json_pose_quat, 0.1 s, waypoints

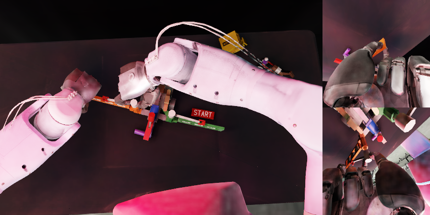R 423 81 161, -15 10 -98, -37 -93 -4, 16, tips -49 -76 197, -45 -100 197, -28 -75 101, -8 -76 93, 11 -84 84. L 478 223 105, 11 25 -96, 94 -34 2, 7, tips -43 87 190, -42 101 189, -28 79 97, -7 80 91, 12 87 82. Camera 240 24 946, 20 -2 -98, -11 -99 0
{"right": {"position": [0.423, 0.081, 0.161], "rotation": [0.034, -0.978, 0.186, 0.084], "gripper": 0.016, "thumb": [-0.049, -0.076, 0.197], "index": [-0.045, -0.100, 0.197], "middle": [-0.028, -0.075, 0.101], "ring": [-0.008, -0.076, 0.093], "little": [0.011, -0.084, 0.084]}, "left": {"position": [0.478, 0.223, 0.105], "rotation": [0.071, -0.809, -0.572, -0.120], "gripper": 0.007, "thumb": [-0.043, 0.087, 0.190], "index": [-0.042, 0.101, 0.189], "middle": [-0.028, 0.079, 0.097], "ring": [-0.007, 0.080, 0.091], "little": [0.012, 0.087, 0.082]}}

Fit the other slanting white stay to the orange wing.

{"right": {"position": [0.423, 0.080, 0.158], "rotation": [0.034, -0.978, 0.186, 0.083], "gripper": 0.000}, "left": {"rotation": [0.070, -0.812, -0.568, -0.116], "gripper": 0.000, "middle": [-0.028, 0.079, 0.096]}}
